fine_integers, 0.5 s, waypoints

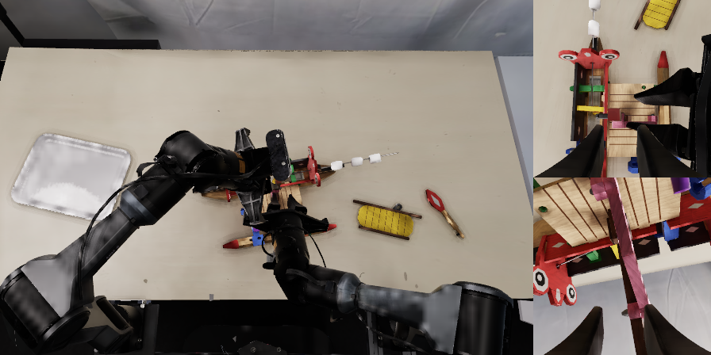R 236 -45 166, 79 7 -61, 4 99 16, 27. L 248 -17 262, 18 -48 -86, -98 -17 -11, 20. Camera 7 2 933, 34 -2 -94, 0 -100 2
23592,-4531,16553,1353,22293,1598,2691,24806,-1682,26205,21167,-18370,6836,1951

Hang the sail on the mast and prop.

18390,-7032,10683,8236,24568,2127,2780,24809,-1663,26211,21167,-18371,6833,2116
